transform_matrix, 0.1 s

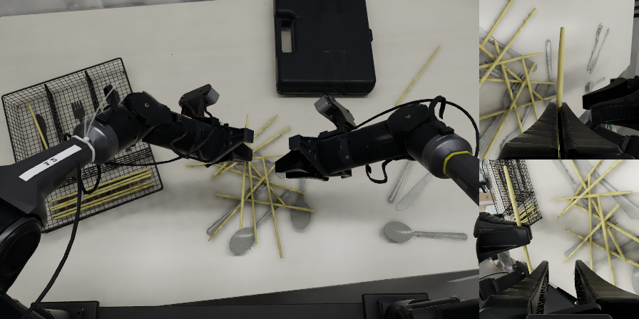R 258 -103 144, 1 74 -67, -5 -67 -74, 25. L 285 -27 146, 1 -73 -69, -14 -68 72, 4. Camera -2 0 849, 37 -3 -93, -3 -100 2
right matrix: 0.998 -0.054 0.009 0.258 -0.043 -0.671 0.740 -0.103 -0.034 -0.739 -0.672 0.144; gripper: 0.025
left matrix: 0.991 -0.136 0.015 0.285 -0.083 -0.683 -0.726 -0.027 0.108 0.718 -0.687 0.146; gripper: 0.004

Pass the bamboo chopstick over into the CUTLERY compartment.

right matrix: 0.995 -0.097 0.033 0.280 -0.093 -0.729 0.678 -0.139 -0.041 -0.677 -0.734 0.147; gripper: 0.026
left matrix: 0.954 -0.299 0.002 0.278 -0.233 -0.747 -0.622 0.016 0.188 0.593 -0.783 0.136; gripper: 0.000
